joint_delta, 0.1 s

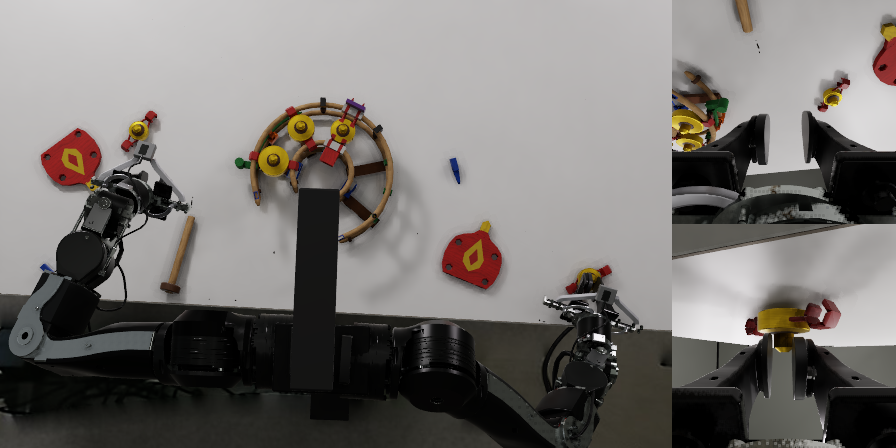R joints -29 43 5 52 42 23 21, 171 -475 33, 84 -20 -51, 24 97 1, 16. L joints 0 -69 15 105 -65 2 53, 274 313 148, 45 -9 -89, 21 98 1, 30. Camera 10 -17 1560, 15 1 -99, 7 -100 0

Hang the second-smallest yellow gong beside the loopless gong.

R446513532562526481484484 L500500500500500500500501
